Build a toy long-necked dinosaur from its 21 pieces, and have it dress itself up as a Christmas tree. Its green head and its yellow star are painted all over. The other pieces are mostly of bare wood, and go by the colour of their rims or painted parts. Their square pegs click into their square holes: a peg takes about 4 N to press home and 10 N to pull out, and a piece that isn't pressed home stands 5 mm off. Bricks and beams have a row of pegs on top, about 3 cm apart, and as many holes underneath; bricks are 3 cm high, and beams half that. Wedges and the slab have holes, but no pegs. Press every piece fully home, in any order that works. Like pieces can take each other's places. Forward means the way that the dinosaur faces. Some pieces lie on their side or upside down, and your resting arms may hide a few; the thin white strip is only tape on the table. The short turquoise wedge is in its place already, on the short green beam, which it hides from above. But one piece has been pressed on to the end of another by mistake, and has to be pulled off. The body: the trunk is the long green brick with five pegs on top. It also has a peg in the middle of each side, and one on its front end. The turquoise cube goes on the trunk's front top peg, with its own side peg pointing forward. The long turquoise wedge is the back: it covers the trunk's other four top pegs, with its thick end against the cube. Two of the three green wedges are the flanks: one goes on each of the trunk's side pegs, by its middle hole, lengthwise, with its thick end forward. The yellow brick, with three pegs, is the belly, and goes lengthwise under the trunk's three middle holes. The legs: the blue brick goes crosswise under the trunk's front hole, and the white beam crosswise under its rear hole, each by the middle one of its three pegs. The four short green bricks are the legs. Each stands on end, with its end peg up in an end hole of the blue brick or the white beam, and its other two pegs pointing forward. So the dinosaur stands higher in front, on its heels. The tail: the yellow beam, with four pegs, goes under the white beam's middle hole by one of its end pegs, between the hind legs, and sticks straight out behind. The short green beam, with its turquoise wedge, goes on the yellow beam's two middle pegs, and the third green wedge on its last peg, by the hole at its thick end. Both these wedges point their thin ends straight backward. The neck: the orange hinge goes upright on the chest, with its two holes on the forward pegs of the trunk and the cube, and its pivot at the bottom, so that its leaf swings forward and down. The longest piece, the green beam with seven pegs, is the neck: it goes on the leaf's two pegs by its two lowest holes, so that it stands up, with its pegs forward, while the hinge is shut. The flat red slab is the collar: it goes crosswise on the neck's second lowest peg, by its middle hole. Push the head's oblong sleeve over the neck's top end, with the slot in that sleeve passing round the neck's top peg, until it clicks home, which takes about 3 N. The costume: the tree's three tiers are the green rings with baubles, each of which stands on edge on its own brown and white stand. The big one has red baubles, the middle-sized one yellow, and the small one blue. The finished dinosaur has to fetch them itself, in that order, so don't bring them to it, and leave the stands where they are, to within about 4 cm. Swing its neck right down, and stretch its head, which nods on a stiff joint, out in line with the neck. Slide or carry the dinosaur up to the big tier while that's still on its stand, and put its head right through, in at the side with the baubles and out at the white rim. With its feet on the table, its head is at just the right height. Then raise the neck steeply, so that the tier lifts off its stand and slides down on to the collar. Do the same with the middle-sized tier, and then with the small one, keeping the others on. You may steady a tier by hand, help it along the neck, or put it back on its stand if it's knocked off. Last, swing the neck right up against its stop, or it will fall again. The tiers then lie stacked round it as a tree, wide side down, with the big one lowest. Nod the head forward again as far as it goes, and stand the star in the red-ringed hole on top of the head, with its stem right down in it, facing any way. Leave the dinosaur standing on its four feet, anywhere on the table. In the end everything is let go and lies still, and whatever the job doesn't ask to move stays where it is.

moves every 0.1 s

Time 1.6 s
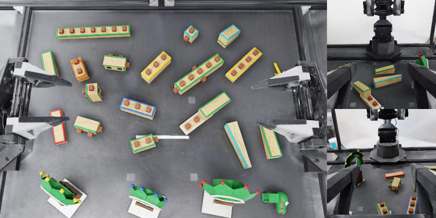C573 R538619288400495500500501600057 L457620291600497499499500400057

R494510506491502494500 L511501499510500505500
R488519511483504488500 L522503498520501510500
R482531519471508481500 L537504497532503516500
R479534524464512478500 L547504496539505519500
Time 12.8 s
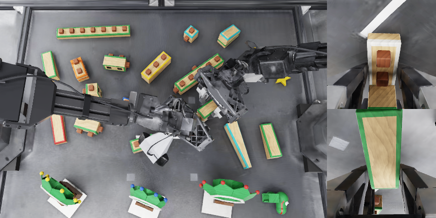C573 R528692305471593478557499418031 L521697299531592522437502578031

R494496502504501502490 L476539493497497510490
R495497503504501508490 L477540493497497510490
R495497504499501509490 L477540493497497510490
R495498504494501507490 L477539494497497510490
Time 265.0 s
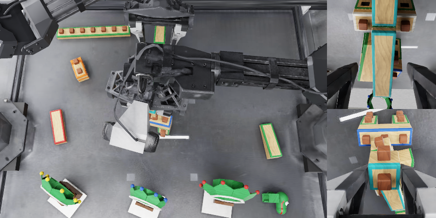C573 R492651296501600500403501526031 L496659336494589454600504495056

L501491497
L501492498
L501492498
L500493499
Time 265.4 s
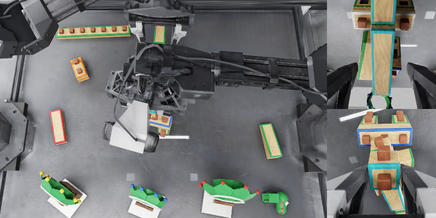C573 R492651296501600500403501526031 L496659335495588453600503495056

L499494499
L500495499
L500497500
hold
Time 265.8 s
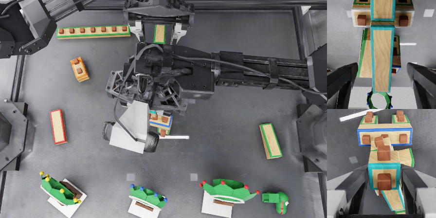C573 R492651296501600500403501526031 L496657335496589454600502495056

hold
R507501499 L500505498501500498490
R515500498 L499510493501501497490
R526499497 L498516492501501498494
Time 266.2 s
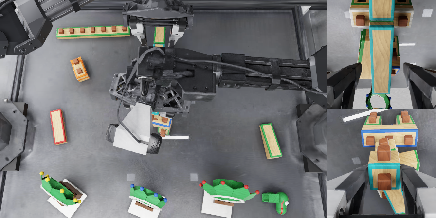C573 R495653296503600500403503526031 L496659334498589455600500495047

R532495497 L498521490
R532498501 L498522490
R529503505 L498522490
R523506508 L498521491
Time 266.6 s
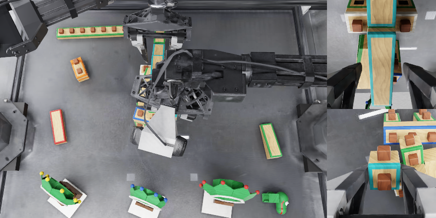C573 R504654295502600500403502525031 L496665331498589455600499495047

R519507510 L499519492
R513505510 L499514494
R507501508 L498508498
R504498506 L498504499500501500493
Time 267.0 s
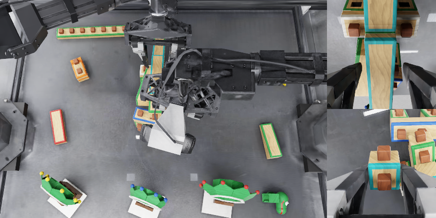C573 R507656296502600500403502526031 L496668329498589455600499495046

R504498505 L497504500500500500493
R504499505 L498504499500501500495
R504498505 L498504500
R503499504 L498503500
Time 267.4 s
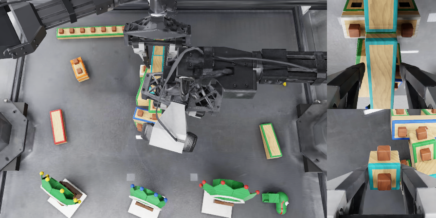C573 R508655297502600500403501526031 L496668329499589455600499494040

R502500502 L499502500
L499501501500500501460
L499501500500500501460
L500501501500499500470
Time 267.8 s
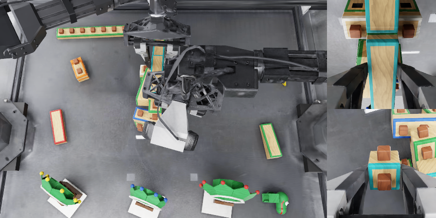C573 R508655297502600500403501526031 L496669329498589455600499494031

L500501501500499500470
L500500501500500500470
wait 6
L501494499502502500490
L502488497505504500490
L506482494511509499490
L511478489516514497490
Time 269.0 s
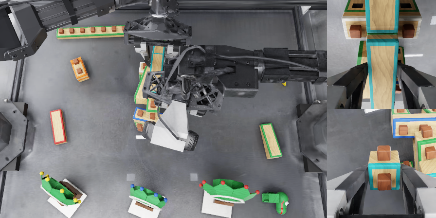C573 R508655297501600500403501526031 L496667329495592462599501489031

L513476486517515496490
L512476487516515496490
L508482492510509496490
L504488498505504497490
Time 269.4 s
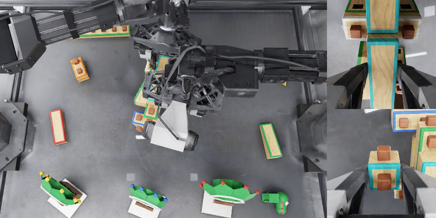C573 R508655297501600500403501526031 L499663324492597476597502474031

L502490501503501498490
L501490502502500498490
L501491502
L502491502
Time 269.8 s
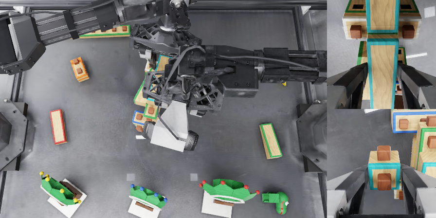C573 R508655297501600500403501526031 L499663325492597478597502474031

L502492502
L501493500
L501495499
L501497500
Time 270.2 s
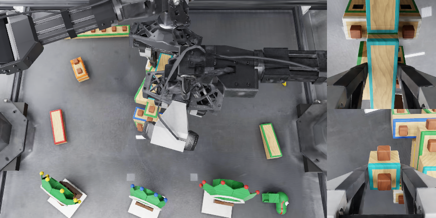C573 R508655297501600500403501526031 L499661325494597479597501474031

hold
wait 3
L499502499502500499490
L499505496503500499490
L498505497
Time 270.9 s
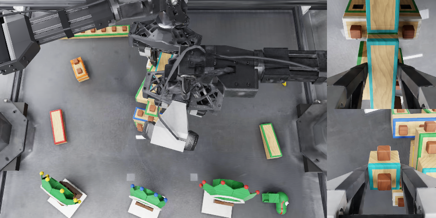C573 R508655297501600500403501526031 L499660326496598481597499474031

L498506495
L498505495
L498505496
L498504497
L498504497
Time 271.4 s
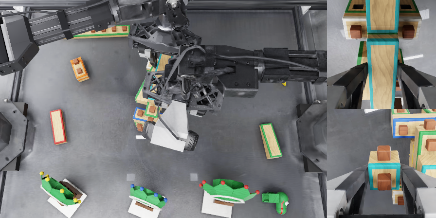C573 R508655297501600500403501526031 L499661325496598481597499474031

L499503497
L499502498
L499501498
hold
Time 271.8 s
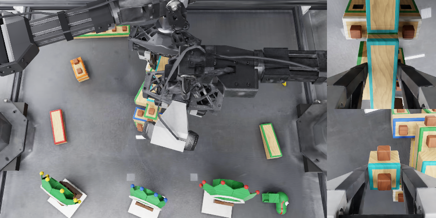C573 R508655297501600500403501526031 L499662324495598481597500474031

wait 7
L501501499
L501502499
L500503500
L501503499
L501502500
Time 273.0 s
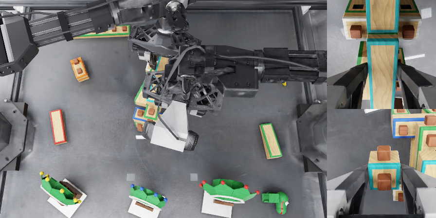C573 R508655297501600500403501526031 L499662324495598481597500474031

L501503500
L501504500
L500505500
L500505501
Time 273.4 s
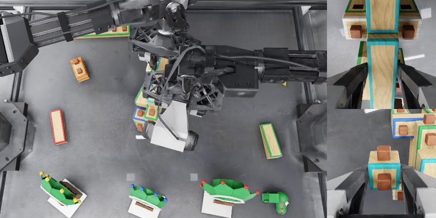C573 R508655297501600500403501526031 L499663324495598481597500474031

L500504501
L500503501
L500503501
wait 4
L500502501
hold
L500502501
hold
L500502500
hold
L500505501498500501490
L501508503496500501490
L501511506494500502490
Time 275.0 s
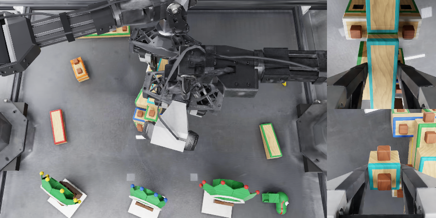C573 R508655297501600500403501526031 L499664324495598479596499474031

L502511510492500502490
L502512513491500503490
L503512513490500503490
R488501502495500501490 L502511513491500503490
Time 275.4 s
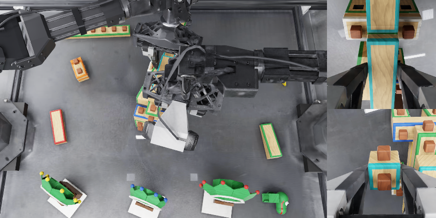C573 R508655297501600500403501525031 L500667327492595469596499473031

R478502504491500502490 L502510511492500502490
R479504504492501502490 L501508507494500501490
R480505506493501502490 L500505505497499501490
R479506503494500502490 L500504503
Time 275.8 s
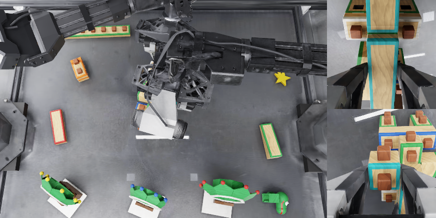C573 R502655299498600491403500526031 L501669329491593463596499474032

R480506504494500501490 L500503502
R483506503495500501490 L500502502
R488504503496500501490 L500503502
R489505502 L500502502
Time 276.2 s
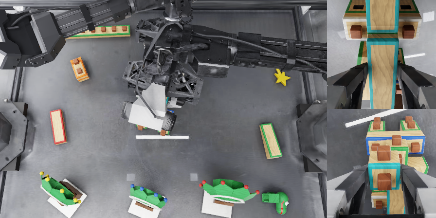C573 R497656300497599486404500526031 L501669329491593463596499473032

R490505503 L499502502
R490506503 L499503501
R491507504 L499503501
R491507503 L499502501
